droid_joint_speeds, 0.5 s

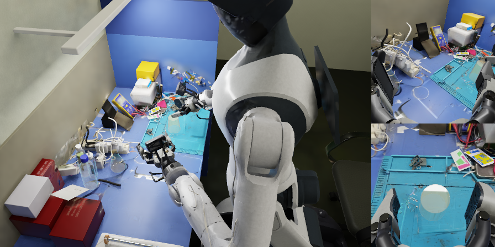R joints -136 -12 85 -133 -19 41 -21, 330 -303 120, 89 4 -45, 4 -100 -1, 89. L joints 79 -48 -35 -112 55 5 21, 352 1 211, 66 -74 12, -75 -65 14, 104. Camera 98 730 959, 13 -74 -66, -99 -17 0

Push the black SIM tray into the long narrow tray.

[1.50, -0.16, -0.58, 0.05, -0.25, -0.01, 1.83, 0.80, 0.00, 0.00, 0.00, 0.00, 0.00, 0.00, 0.00, 0.13]
